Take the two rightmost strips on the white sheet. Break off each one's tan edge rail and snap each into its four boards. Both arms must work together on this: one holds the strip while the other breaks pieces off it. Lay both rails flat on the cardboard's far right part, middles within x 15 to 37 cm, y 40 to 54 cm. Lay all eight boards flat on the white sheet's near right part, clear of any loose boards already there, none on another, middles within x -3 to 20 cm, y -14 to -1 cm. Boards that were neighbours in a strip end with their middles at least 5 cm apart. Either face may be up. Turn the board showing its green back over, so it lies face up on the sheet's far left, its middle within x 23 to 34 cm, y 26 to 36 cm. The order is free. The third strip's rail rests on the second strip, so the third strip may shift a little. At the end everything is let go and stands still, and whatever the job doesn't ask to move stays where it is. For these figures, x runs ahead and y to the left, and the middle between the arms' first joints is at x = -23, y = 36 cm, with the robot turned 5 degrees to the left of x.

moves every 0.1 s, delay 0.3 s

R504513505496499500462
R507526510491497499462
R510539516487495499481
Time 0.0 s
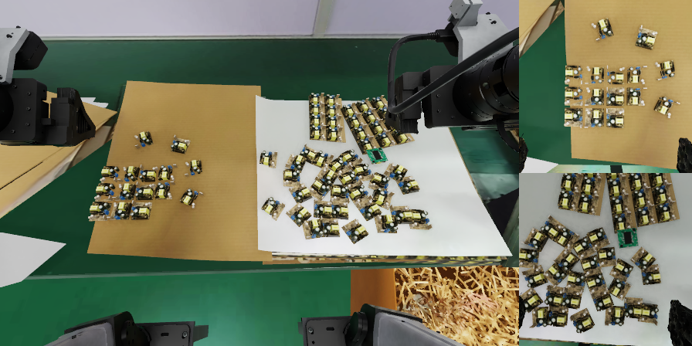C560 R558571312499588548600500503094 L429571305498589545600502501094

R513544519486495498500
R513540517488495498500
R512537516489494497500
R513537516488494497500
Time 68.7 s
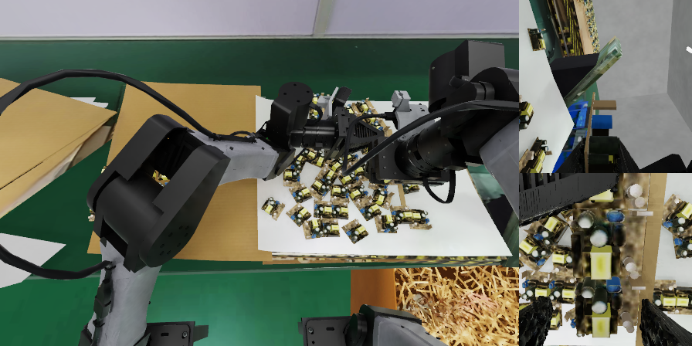C560 R556603306500596530600502495059 L558599325600502495501401483016

R500499500501500500461
R498499500501500501477
R498499500501500501478
R498499500501500501478
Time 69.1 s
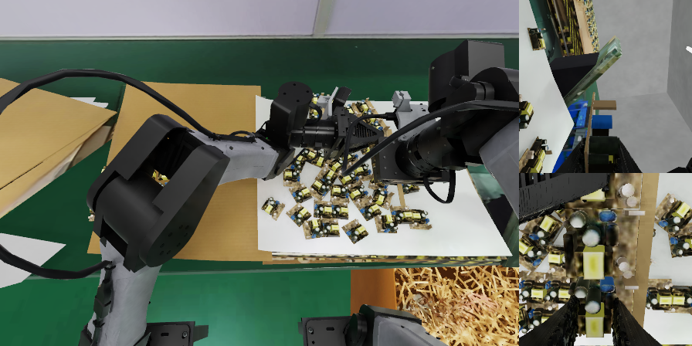C560 R557603306502596529600500494024 L558599325600502495501401483016

R498499500
R498499500
R498499500
R498499500
R498499500
R498500498506499500490
R498501496511499500490
R498502493518499500490
R498502492521499500490
R498496488520499500490 L500500502
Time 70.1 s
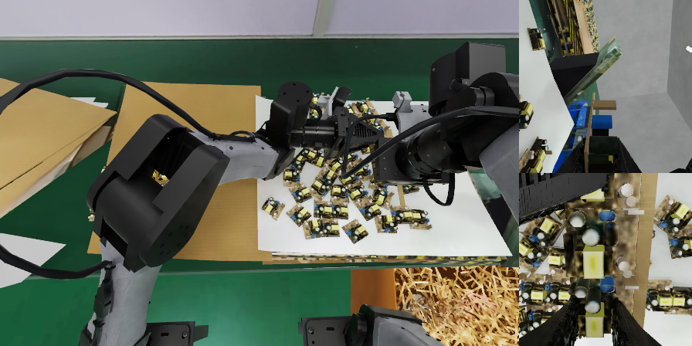C560 R557603306502595531600500494023 L558599325600502495501402483016

R498489487520498501490 L500500503
R511470496513500500490
R521460499504501500490
R530470509494500501490
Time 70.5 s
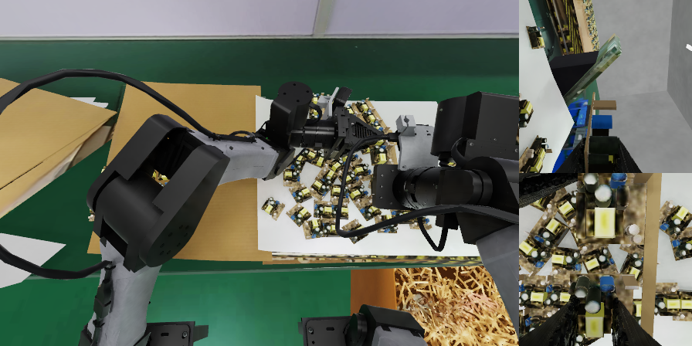C560 R555604301503586551600500494023 L558599324600502494500402482016

R534486514489499502490
R534506515484498503490
R521508509488497502490
R521505509490497502490
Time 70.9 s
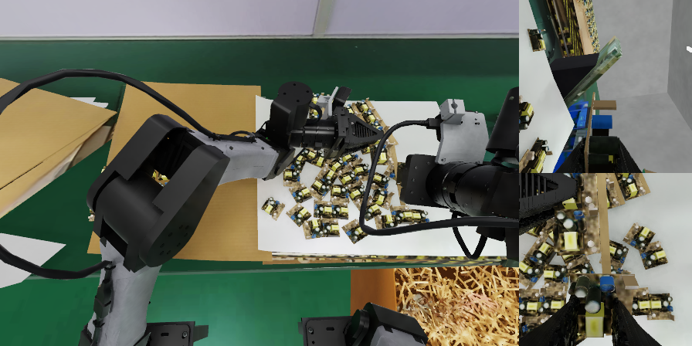C560 R564593302507581558599501487023 L558599325600502495501402482016

R525505511490498501490
R535510516487500502490
R526511511489499502490
R525515508489500501490
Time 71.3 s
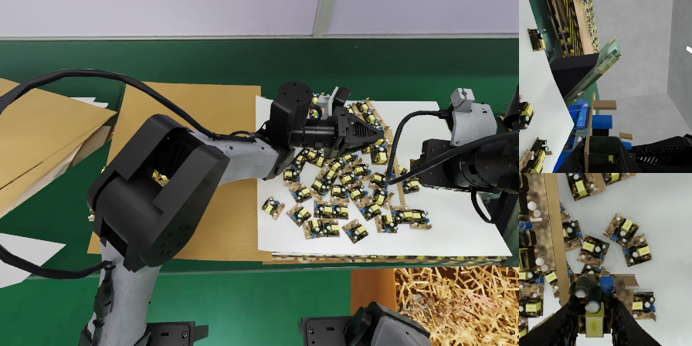C560 R572597306505589545599502485023 L558599325600502495501402483016

R527517507488501501490
R534522511486502501490
R529519506488501500490
R527521504488501500490
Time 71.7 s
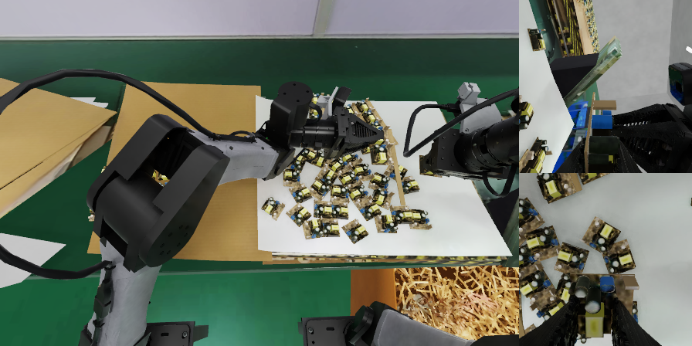C560 R580602311502593536599504483023 L558599325600502495501401483016

R528520505488501499490
R531522508488502500490
R528523505488502500490
R522520502490501500490
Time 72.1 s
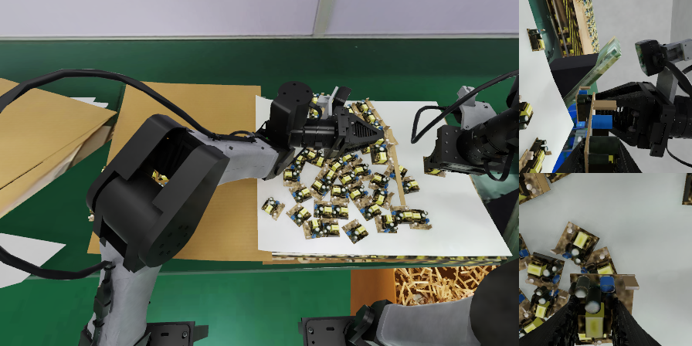C560 R587609315501597526598504480023 L558599325600501495501402483016

R518516502493500499490
R516514502495499499490
R515514501496499499490
R514512502496499499490
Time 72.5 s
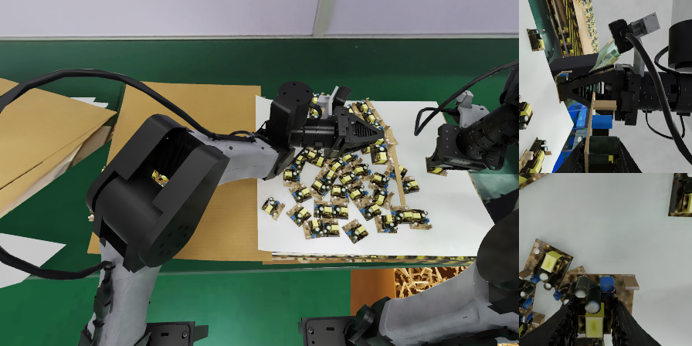C560 R593616319501598518597503477023 L558599325600501495501402483016

R515511503497499499490
R514512503497499499490
R515511503497499499490
R515511503497499499490
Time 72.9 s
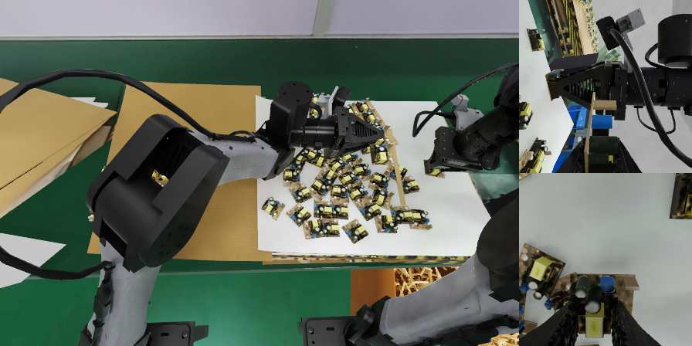C560 R595619320500599516597503477023 L558599325600501495501402483016

R514508502
R512506501
R512503500
R511503499
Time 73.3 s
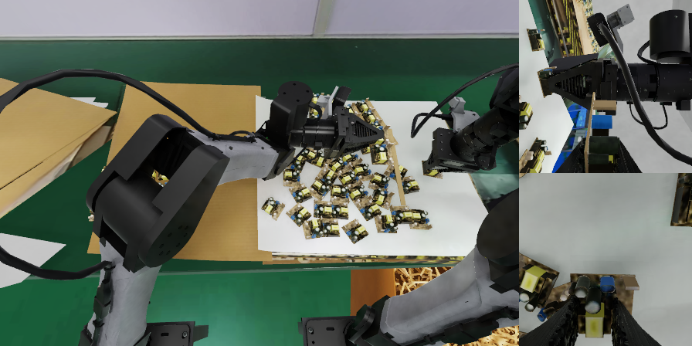C560 R595622321500599515597504477023 L558599325600501495501402483016

R511503499
R511504499
R511504498
R511504499
R511504498
R511504498
R511504498
R511504498
R511504498
R508503498
R504502498
hold
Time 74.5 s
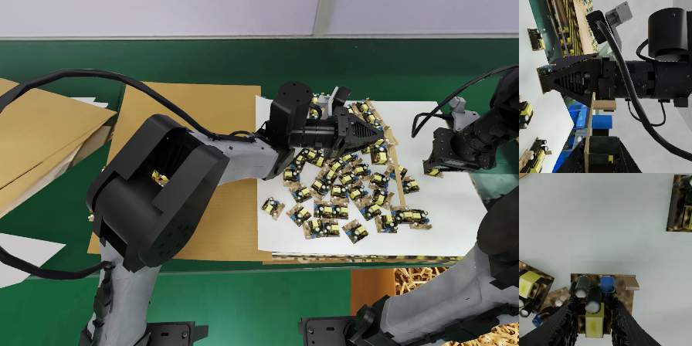C560 R596622321500599515597503477023 L558599325600502495501401483016

hold
hold
hold
R498504500
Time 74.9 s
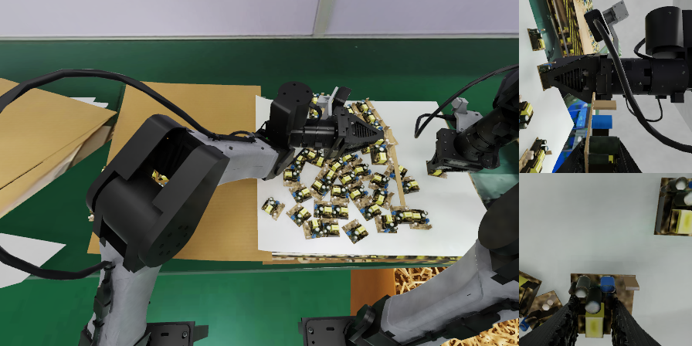C560 R599623321501599514597502478023 L558599325600502495501401483016

R496508500
R496512500
R495514500
R495516499
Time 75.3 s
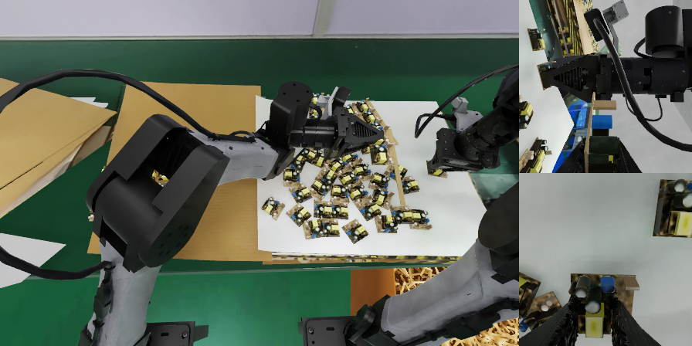C560 R599623322502599514597502478023 L558599325600502495501401483016

R495516498
R496516498
R496516498
R496516498
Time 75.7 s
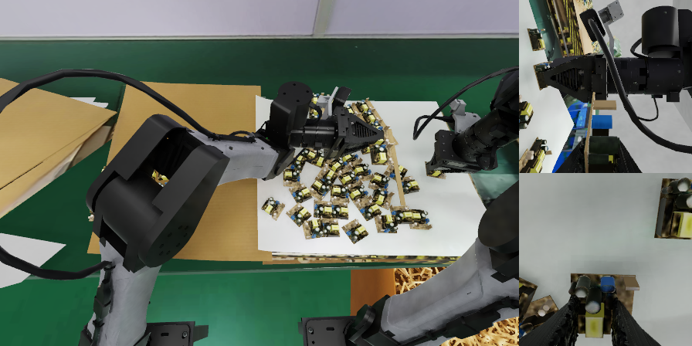C560 R599625322502599514597502478023 L558599325600502495501401483016

R496514498
R496511498
R495509497
R495508497
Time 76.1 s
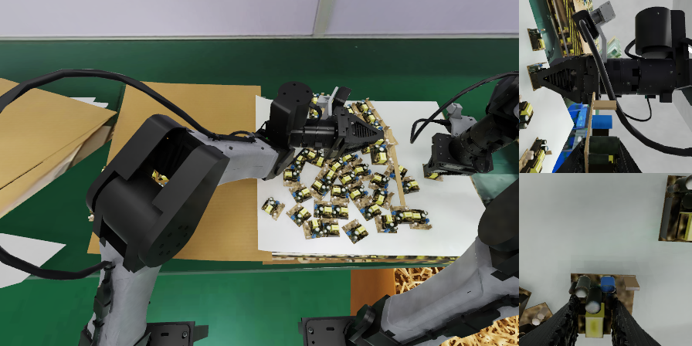C560 R599627322502599514597502478023 L558599325600502495501401483016

R495508496
R495508497
R495508497
R495508497
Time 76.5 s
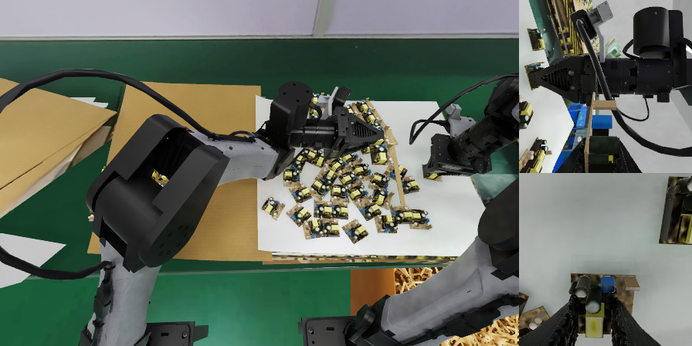C560 R599628322502599514597501478023 L558599325600502495501401483016

R495508497
R495508497
R495506497
R496503499
R497501500
R498500501
R498500501
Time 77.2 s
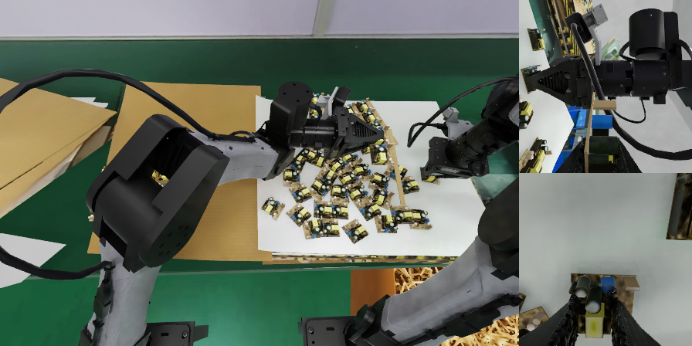C560 R599629321501599513597502478023 L558599325600502495501401483016

R498500501
R498500501
R498500501
R498500501
R498500500
R498500500
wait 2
R499478500500501500538
R499457500500501500538
R490438494502499499529
R480430484504497499500
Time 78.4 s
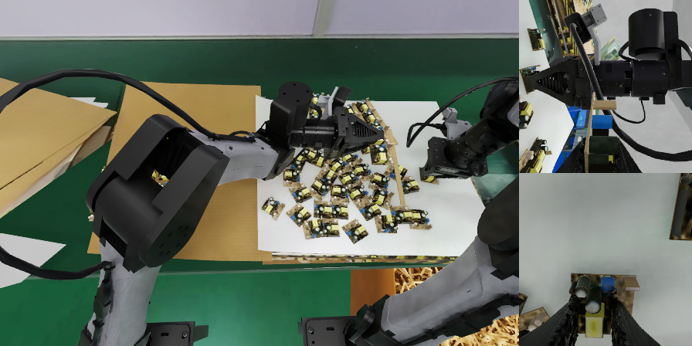C560 R598629321501599513597502478023 L558599325600502495501401483016

R465433468503496500500
R458431462505494500500
R454434461506493500500
R450441460505493501500
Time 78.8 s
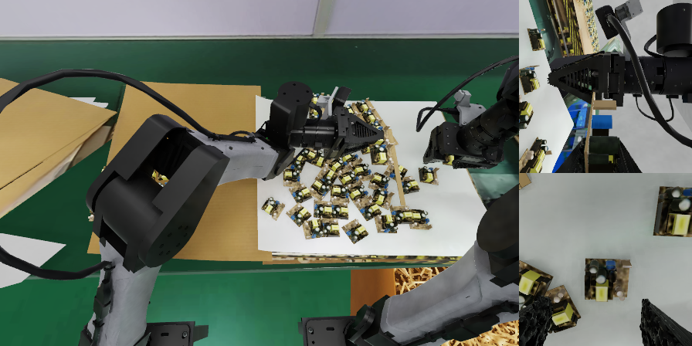C560 R597616321502599515598501479059 L558599325600502495501401483016

R447460468504493502500
R446475476503493503500
R447484482503495504500
R450491489503497503500
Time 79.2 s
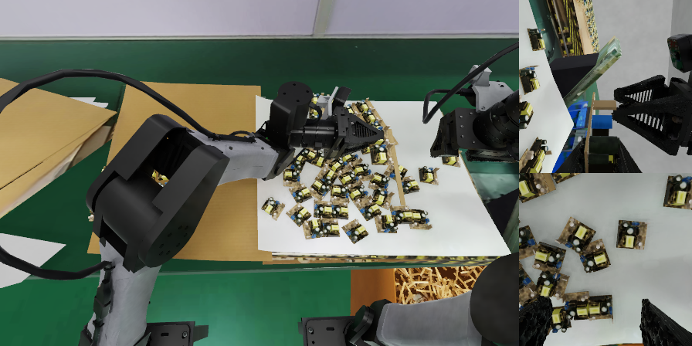C560 R585596313506597524599498485059 L558599325600502495501401483016

R451494494504498503500
R455496497505499502500
R471495497504501501500
R487500503505503500500
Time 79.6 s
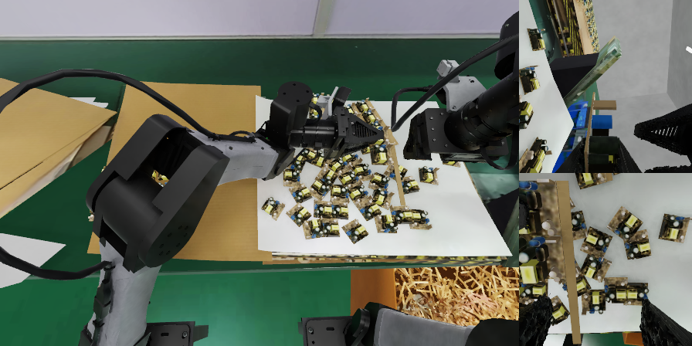C560 R570593310502597526600499493059 L558599325600502495501401483016

R498505509506504499500
R500508510506503499500
R500504511506501498500
R501501512506501498500
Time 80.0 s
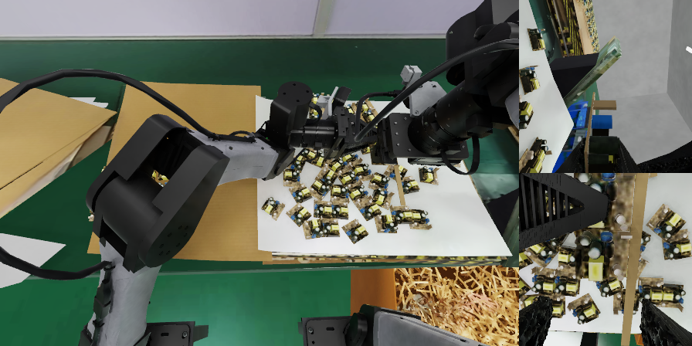C560 R557595309498597525600503496059 L558599325600502495501401483016

R502500511506501498500
R502502509505501499500
R503503508504501499500
R502503509504500499500
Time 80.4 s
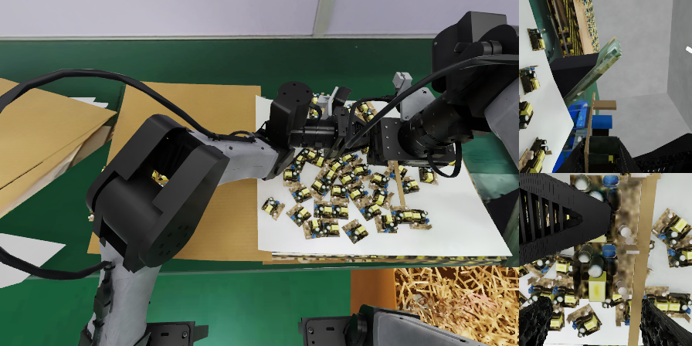C560 R557599312499596526600502495059 L558599325600502495501401483016

R502503509503500499500
R502502508
R502501506
R502499504
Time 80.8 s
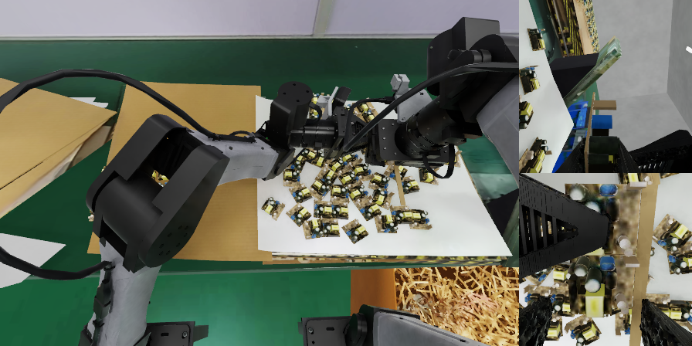C560 R557601313500596528600502495059 L558599325600502495501401483016

R501498503
R501497503
R501497502
R502497502
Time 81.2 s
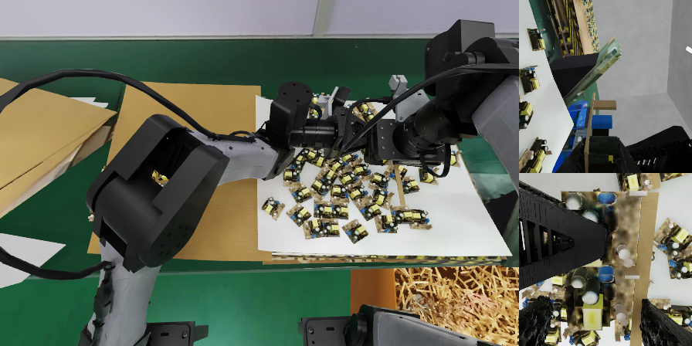C560 R557602314500596528600502495059 L558599325600502495501401483016

R501497502
R501497502
R501497502
R501497502
R501497502
R501498502
R501498502
R501498501
R501498500
R501498500
hold
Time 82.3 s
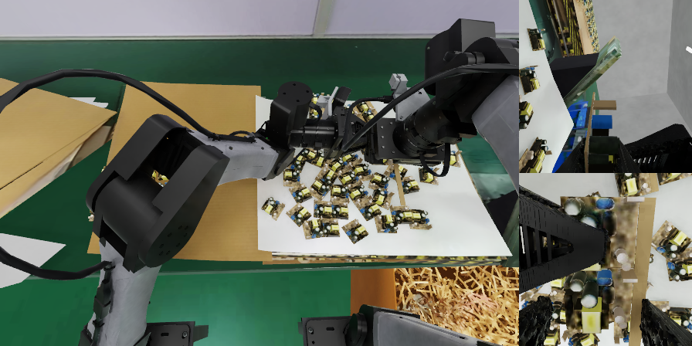C560 R558602315500596529600501495059 L558599325600502495501401483016

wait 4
R500499500501500500460
R500499500501500500460
R500499500501500500460
R501498499501500500477
R501498499501500500478
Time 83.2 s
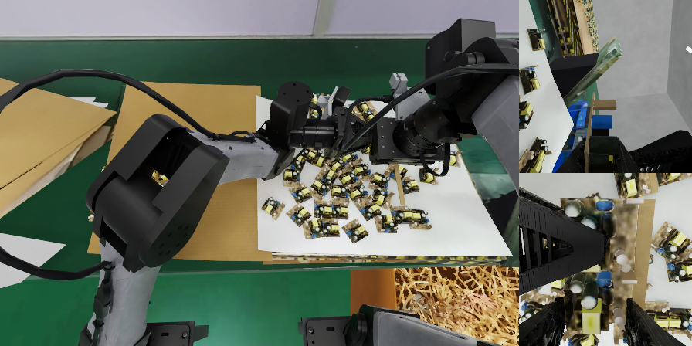C560 R557602315500596529600502495032 L558599325600502495501401483016

R501498499501500500478
R501498499
R501498500
hold
R500498500
hold
hold
hold
hold
R500498500
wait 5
L496501500500500500540
L492501500500500500540
L478502500500500500540
L464500500500500499524
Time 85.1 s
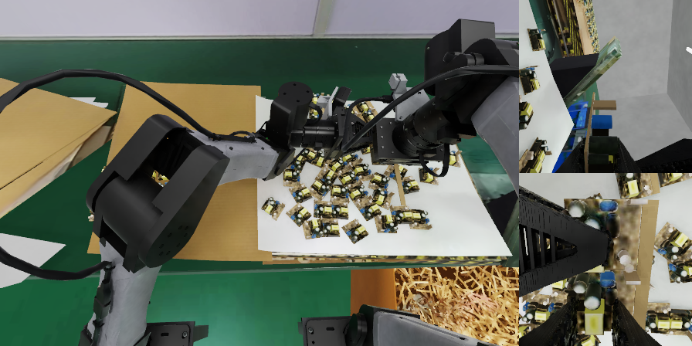C560 R557602315500595530600502495023 L558599325600502495501401483016

L466497487502495498517
L477496473504491496506
L491495469504490495500
L502494467505487494500
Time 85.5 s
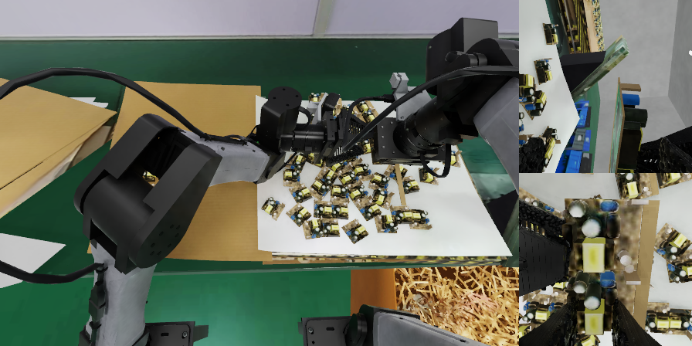C560 R557601315500595531600502495023 L551603324600504497503401486074

L506495469505484493500
L504496471504482494500
L509493474504480493500
L513491477504478492500
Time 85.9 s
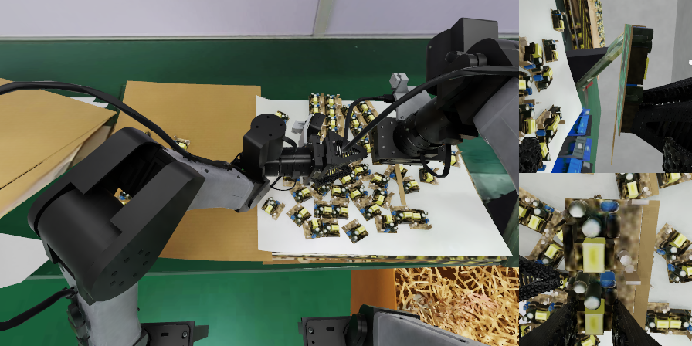C560 R557601315500595531600502495023 L546605312600504504504401486077

L512490486504481492500
L515488500503485493500
L516485515503488494500
L518487520502490495500
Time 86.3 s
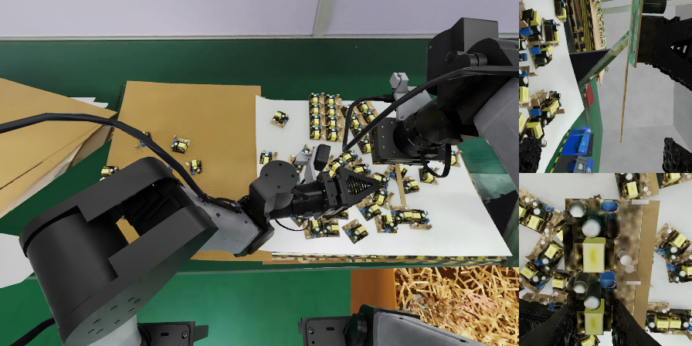C560 R557601315500595531600502495023 L550608300599503515505401485077

L519491517501493496500
L519503511499495499500
L518513509497497502500
L517516509497497503500
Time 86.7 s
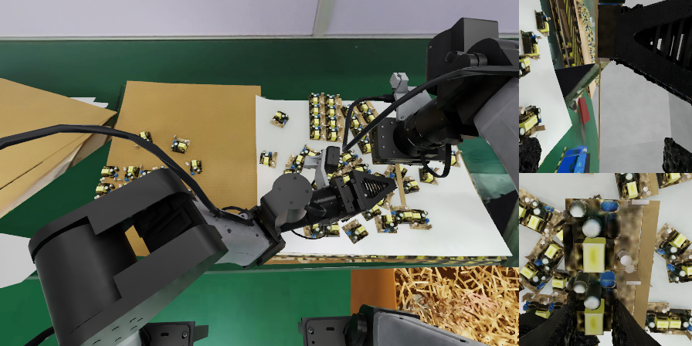C560 R557601315500595531600502495023 L555602299597495526500402481077

L515516509496498503500
L515517508496498503500
L515519508496498503500
L516519507496498504500
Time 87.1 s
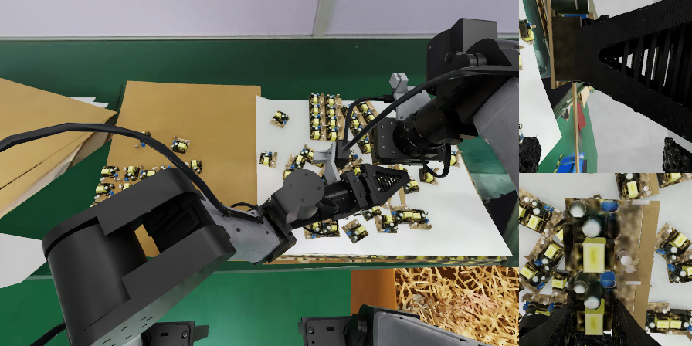C560 R557601315500595530600502495023 L559599300596493527498402479077

L513518507496498504500
L510518507496498503500
L507519507496498503500
L506518507497498503500
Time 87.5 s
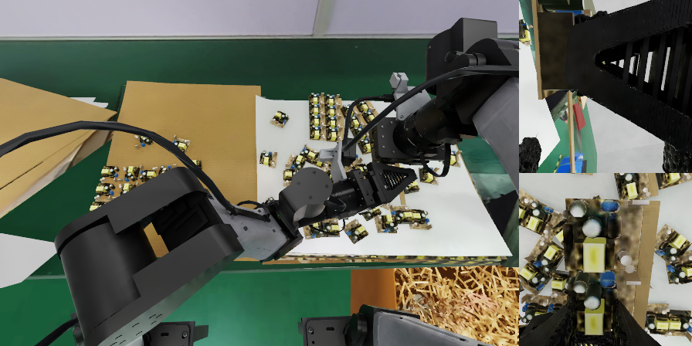C560 R557601315500595531600501495023 L562599301596493527498402479077

L506517507497498503500
L506517507497498503500
L506517507497498503500
L506517507497498503500
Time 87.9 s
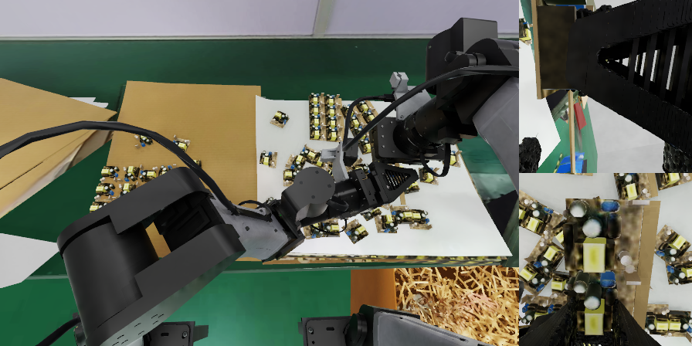C560 R557601315500595531600501495023 L562600301596493527499402480077

L506517507497498503500
R499500498 L505515506497498503500
R499500498 L502511505497498502500
R499500498 L501506504498498501500
L500502503
L500501502
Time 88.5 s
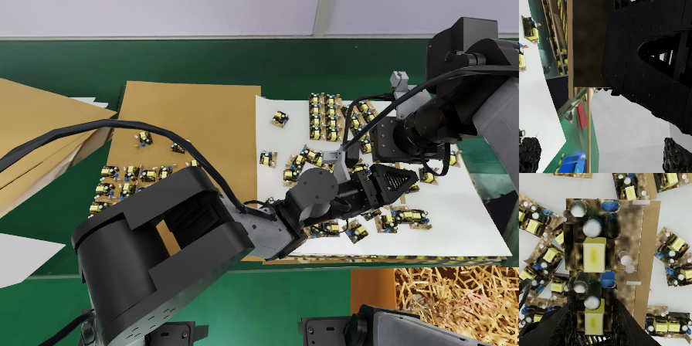C560 R558601316500595531600501495023 L564603301596495527501402481077

hold
hold
L500500501500499500460
L500500501500499500460
L501500501500500500460
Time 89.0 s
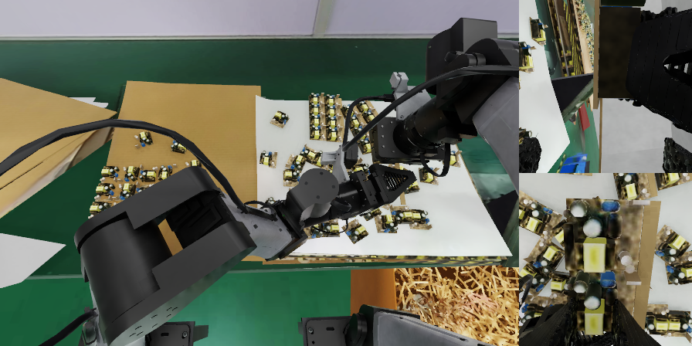C560 R558601315500595531600501495023 L564604302596497528502402482077

L501500500500500500462
L501500499500501500472
hold
hold
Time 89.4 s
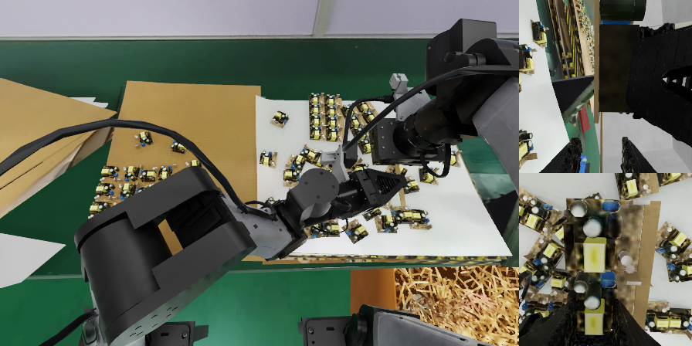C560 R557602315500595530600501495023 L564604302596497529502402482028

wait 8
R500500499506500499490
R500501497511500499490
R500502494518500499490
R500501492522500499490 L500497500
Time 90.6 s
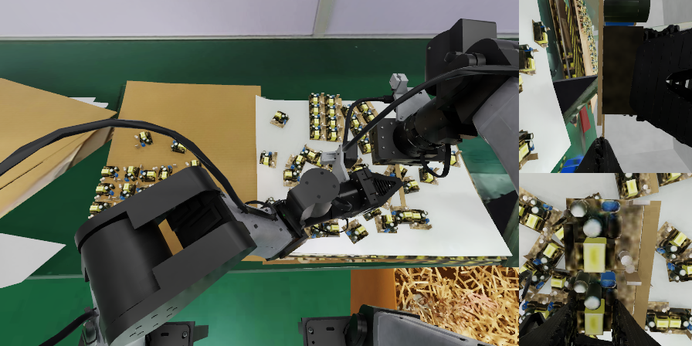C560 R557602315500595530600501495023 L564604303596497529502402483001

R499497490523500500490 L499497501
R497492490523499500490 L499497502
R501479492516498501490 L499497502
R505471489507498501490 L499497503
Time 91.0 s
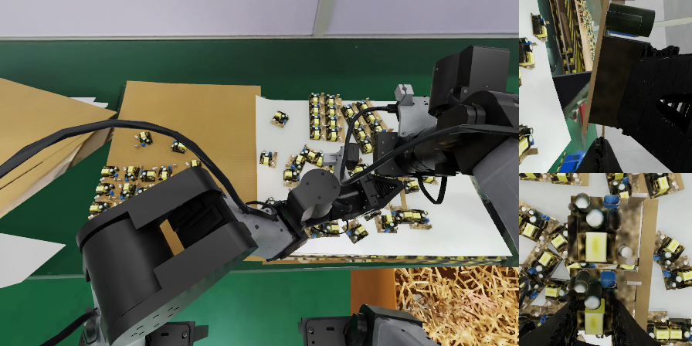C560 R558603313503590544600499494023 L564605301596497527502402483001

R508469489 L499496503
R518477491496497501490 L499496503
R527491492491496501490 L499496503
R534503493487496501490 L499497502
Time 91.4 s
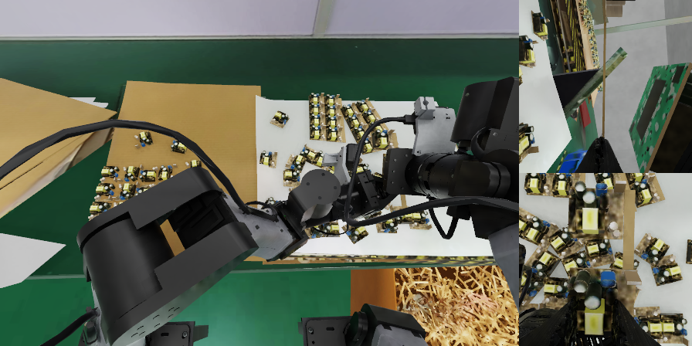C560 R559598308505581559600499492023 L564605301596498527502402483001

R534510494486494501490 L499497502
R533509494487493500490 L499497503
R533508496489493500490 L499497503
R533512497489493500490 L499497502
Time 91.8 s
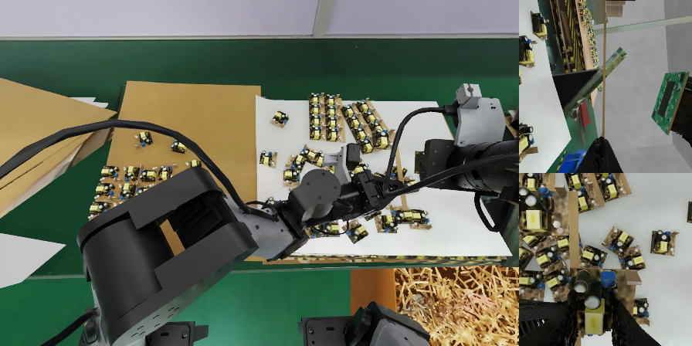C560 R570593305508584553599498488023 L565605301596498527502402483001

R532517497488494501490 L499497502
R532520496488494501490 L499497502
R533522496488495500490 L498497503
R534524495488496499490 L499497503
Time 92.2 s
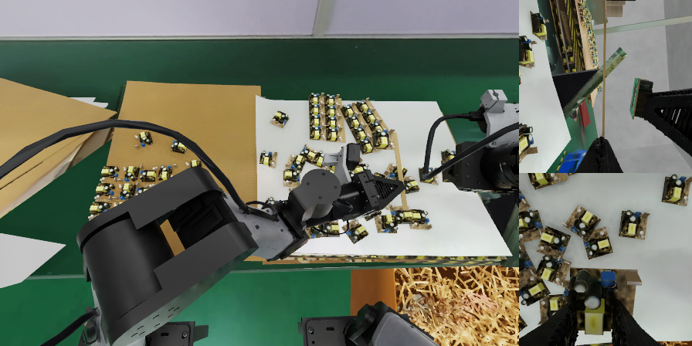C560 R585597303509591540599495489023 L565605301596498527502402483001

R535526495487497498490 L499497502
R537527496487497497490 L499497502
R537526498489498497490 L499497502
R535523499491498496490 L499497502
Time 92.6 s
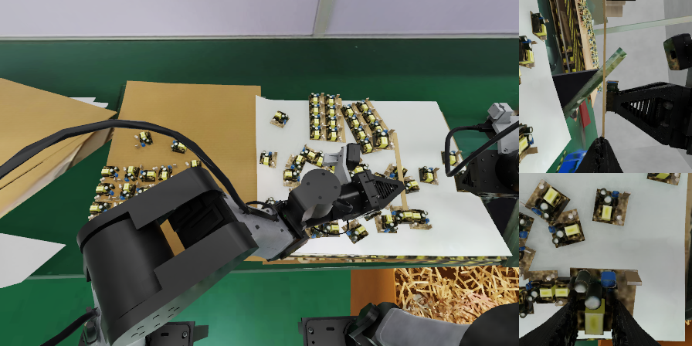C560 R595605301506596528600496492023 L565605301596498527502402483001

R530518500493498496490 L499497503
R524516504495498497490 L498497503
R520515506497499497490 L499497502
R517515507 L499497502
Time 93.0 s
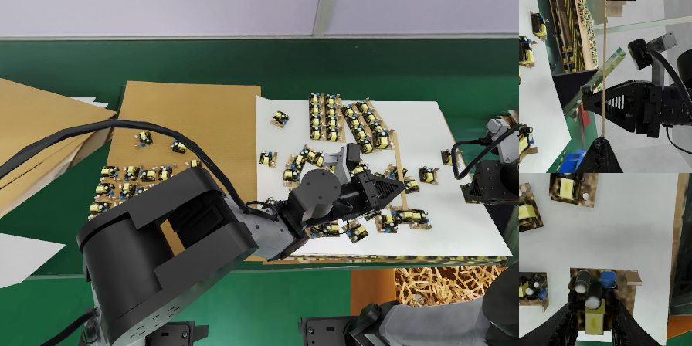C560 R604613300507598517600494493023 L565605301596498527502402483001

R514514506 L499497502
R512513505 L499497502
R511513503 L499498502
R510514502 L499497502
